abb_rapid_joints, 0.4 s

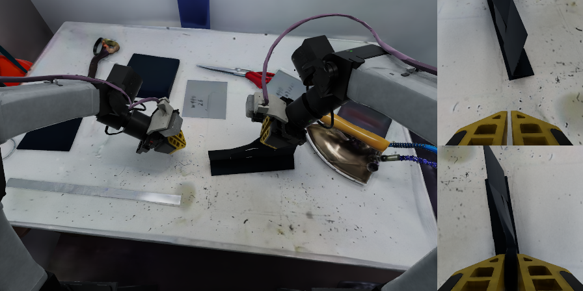R joints 18 108 84 -58 -31 -66, 336 -109 120, -4 53 -84, 100 -3 -7, 9. L joints -14 115 74 -41 54 80, 337 90 77, -12 -81 -58, -99 13 1, 3. Camera 51 -10 600, 48 1 -88, 2 -100 0
T_ROB_R: MoveAbsJ [18.4,107.8,84.2,-57.5,-31.1,-66.1], vmax, fine, tool0;
T_ROB_R: g_MoveTo 8.5;
T_ROB_L: MoveAbsJ [-13.8,115.4,74.3,-41.4,54.2,79.7], vmax, fine, tool0;
T_ROB_L: g_MoveTo 2.7;

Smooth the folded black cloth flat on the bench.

T_ROB_R: MoveAbsJ [18.3,106.6,85.3,-56.5,-32.5,-66.7], vmax, fine, tool0;
T_ROB_R: g_MoveTo 0.0;
T_ROB_L: g_MoveTo 2.9;
